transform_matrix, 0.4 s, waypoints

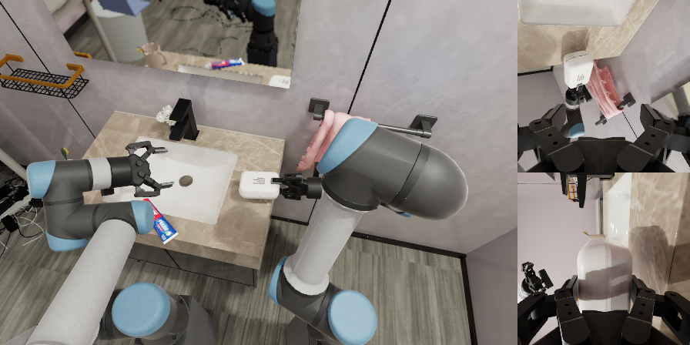R 416 -73 78, 7 99 -10, -3 -10 -99, 55. L 341 235 282, 49 -72 -50, 85 25 47, 85. Camera -104 -26 945, 55 1 -83, 4 -100 1
right matrix: 0.997 -0.031 0.066 0.416 -0.068 -0.096 0.993 -0.073 -0.024 -0.995 -0.098 0.078; gripper: 0.055
left matrix: 0.207 0.848 0.487 0.341 0.651 0.253 -0.716 0.235 -0.731 0.465 -0.500 0.282; gripper: 0.085

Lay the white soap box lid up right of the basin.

right matrix: 0.984 0.002 0.177 0.416 -0.177 0.000 0.984 -0.094 0.002 -1.000 0.000 0.065; gripper: 0.015
left matrix: 0.203 0.847 0.491 0.341 0.654 0.256 -0.712 0.235 -0.729 0.465 -0.502 0.281
